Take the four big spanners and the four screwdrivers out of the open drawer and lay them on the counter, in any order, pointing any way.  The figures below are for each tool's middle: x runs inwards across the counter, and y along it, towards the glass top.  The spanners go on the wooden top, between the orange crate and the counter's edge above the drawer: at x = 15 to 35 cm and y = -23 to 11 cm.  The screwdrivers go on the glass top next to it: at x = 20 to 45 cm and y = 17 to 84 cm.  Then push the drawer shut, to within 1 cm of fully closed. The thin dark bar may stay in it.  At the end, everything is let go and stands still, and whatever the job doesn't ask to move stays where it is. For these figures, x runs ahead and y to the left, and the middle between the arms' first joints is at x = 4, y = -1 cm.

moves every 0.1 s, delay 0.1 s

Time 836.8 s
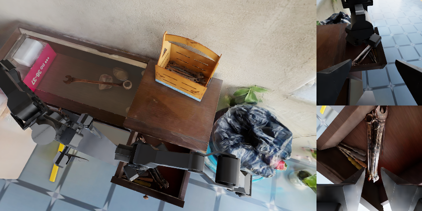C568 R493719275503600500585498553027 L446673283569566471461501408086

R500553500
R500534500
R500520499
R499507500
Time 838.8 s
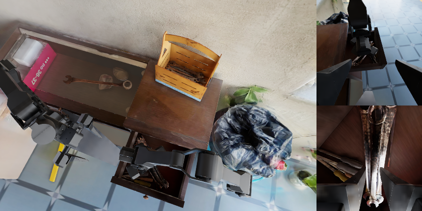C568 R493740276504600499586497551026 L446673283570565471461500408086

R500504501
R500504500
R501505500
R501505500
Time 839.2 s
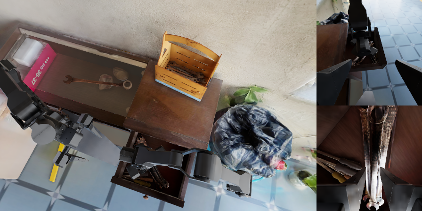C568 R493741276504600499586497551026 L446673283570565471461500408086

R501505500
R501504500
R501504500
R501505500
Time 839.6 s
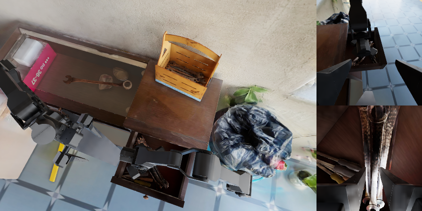C568 R493743276504600499586497551026 L446673283570565471461500408086

R501505501
R500505500
R500504500
R501504501
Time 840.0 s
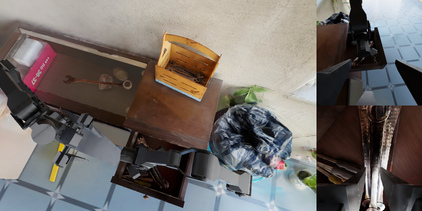C568 R493745276504600499586497551026 L446673283570565471461500408086

R501503500
R501504500
R500500500
R500500500
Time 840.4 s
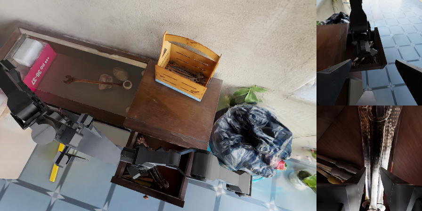C568 R493745276504600499586497551026 L446673283570565471461500408086

hold
hold
R501501500500500500474
R500500500500500500474
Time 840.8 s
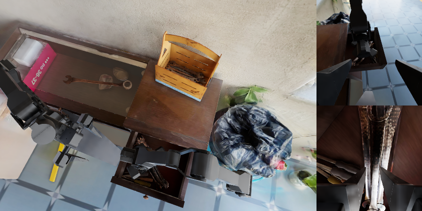C568 R493745276504600499586497551020 L446673283570565471461500408086

R500500500500500500488
R500500499500500500490
R500500500500500500490
R501500500500500500490
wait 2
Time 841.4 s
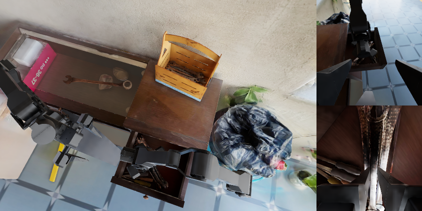C568 R493745276504600500586497551011 L446673283570565471461500408086

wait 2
R501497499
R500493500
R502482498499496500490
R502470497499493500490
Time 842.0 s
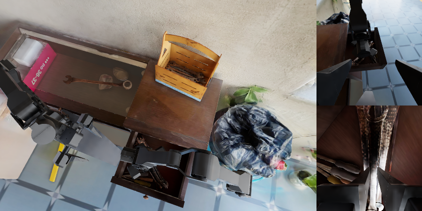C568 R494743276504600500586497552011 L446673283570565471461500408086

R505458496500486500490
R506452495500481500490
R506446502500476501490
R505441510500474501490
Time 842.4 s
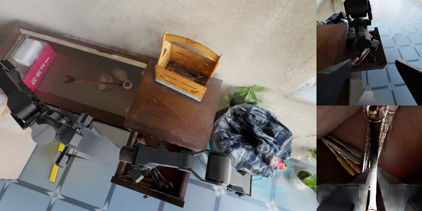C568 R496727275505600499573497569011 L446673283570565471461500408086

R504445527500472501490
R503453538500472501490
R504469553500475501490
R503480562500478501490
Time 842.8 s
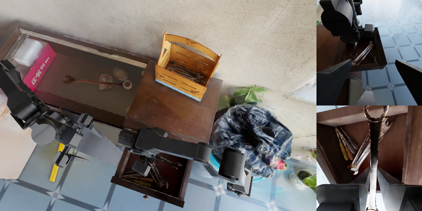C568 R497708287504600499542499591011 L446673283570565471461500408086

R506492567500482500490
R507497568501484500490
R505499568501485501490
R504499569500485501490
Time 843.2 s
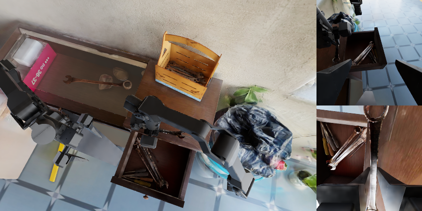C568 R499705313503600498518501598011 L446673283570565471461500408086

R504504561500488500490
R504509554500490500490
R501514535500495500490
R500517521
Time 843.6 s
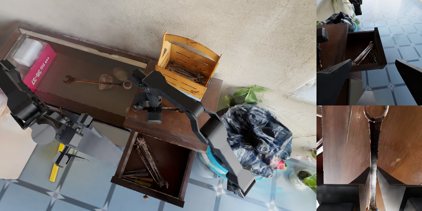C568 R501708335503600498504502600011 L446673283570565471461500408086

R500513508
R499507503
R499502501
hold
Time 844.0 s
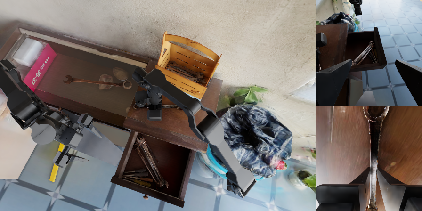C568 R501713339503600498502502600011 L446673283570565471461500408086

hold
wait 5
R500499500501500501516
R500499500501500501516
R500494498500500500515
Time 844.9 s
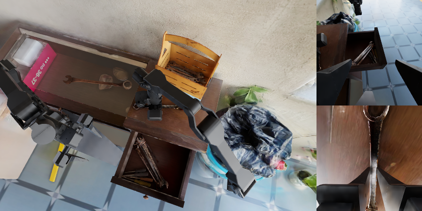C568 R501713340503600498502502600020 L446673283570565471461500408086

R500488496
R499482478500503500500
R499479461500507500500
R497487442500520500500
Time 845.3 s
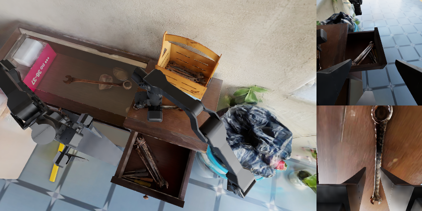C568 R501708334503600498505502600026 L446673283570565471461500408086

R498496430500530500500
R496504423500538500500
R495504423501540501500
R496513427501541500500
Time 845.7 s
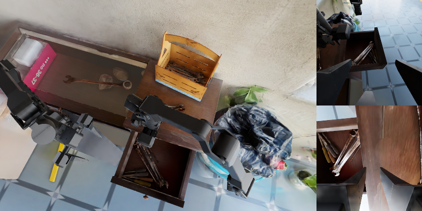C568 R499705307504600499545499589026 L446673283570565471461500408086

R496522431500540500500
R498536444500533500500
R499546455500526500500
R501554473500514500500
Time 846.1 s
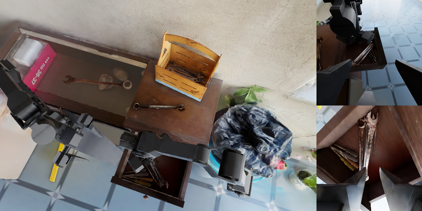C568 R498715281505600499583496556026 L446673283570565471461500408086

R501556484500507501500
R501551494
R502545497
R501531499
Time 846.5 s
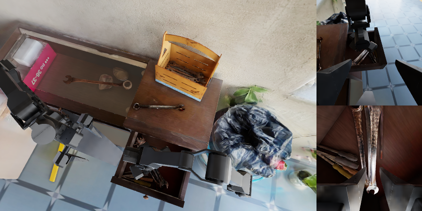C568 R498736275504600500588497547026 L446673283570565471461500408086

R502519499
R501507500
R501503500
R502501499
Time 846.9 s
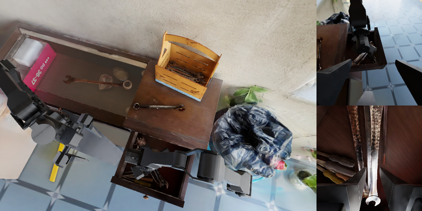C568 R498743275504600500588497547026 L446673283570565471461500408086

R502501499
R502500499
R502500499
hold
hold
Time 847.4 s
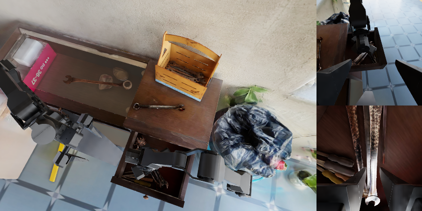C568 R499743275504600500588496547026 L446673283570565471461500408086

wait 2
R501503499
R502506498
R502510499
R501513499
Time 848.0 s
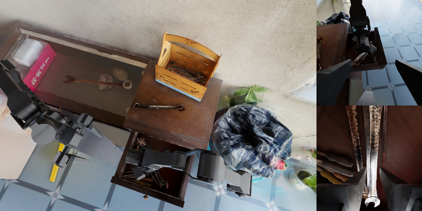C568 R499744274504600500588497547026 L446673283570565471461500408086

R501510500
R501505500
R501502500499500499475
R501501500499500499475
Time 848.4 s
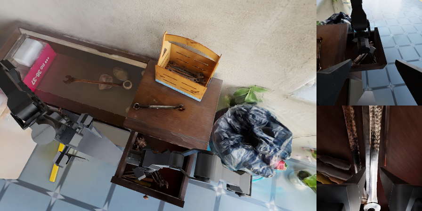C568 R500747274504600500588497547020 L446673283570565471461500408086

R500500500500500499488
R501500500500500500489
R499500500500500500489
R501500500500500500489
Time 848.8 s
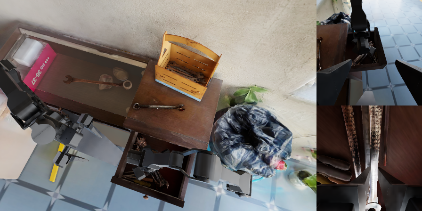C568 R500747274505600499588496547012 L446673283570565471461500408086

hold
hold
hold
hold
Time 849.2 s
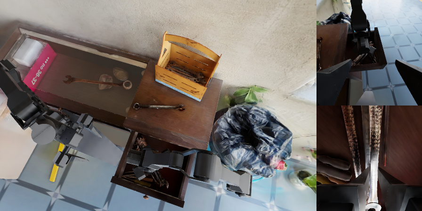C568 R500747274505600499588496547012 L446673283570565471461500408086

R500497500
R501494500
R504483498500497500490
R508473496500495500490
R509463492500487501490
R512458488500480500490
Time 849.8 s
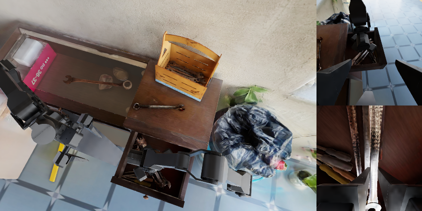C568 R502740273505600499585496552012 L446673283570565471461500408086

R509449490500474500490
R506443495500473501490
R505443510500472501490
R507446522500472500490
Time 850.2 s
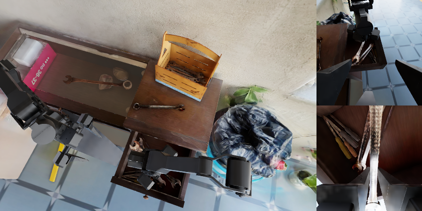C568 R505719271505600499563498578012 L446673283570565471461500408086

R510460542500474501490
R513473556501476501490
R517489565501480500490
R518496566500482500490
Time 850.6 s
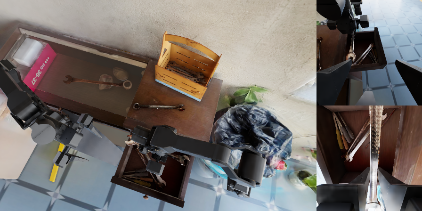C568 R509705288503600499532500595012 L446673283570565471461500408086

R520501567500483500490
R519500568500483501490
R515505561500486501490
R512510555500490500490
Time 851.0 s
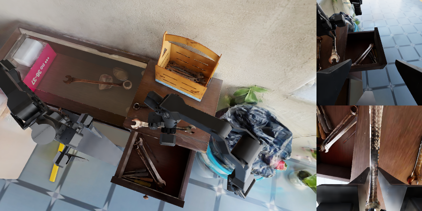C568 R516706315502600499509501600012 L446673283570565471461500408086

R506516536500494500490
R502518522
R500514509
R500508503
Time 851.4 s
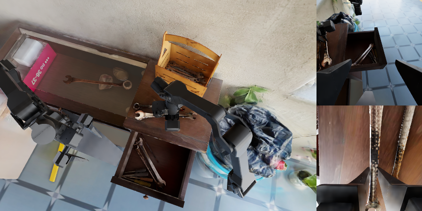C568 R519712328502600498502502600012 L446673283570565471461500408086

R499502501
hold
hold
hold
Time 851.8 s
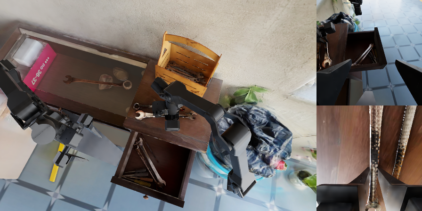C568 R519714328502600498502502600012 L446673283570565471461500408086

hold
R500499500501500500515
R500499500501500500515
R499494498500500500514
R498490496
R490483483500504500500
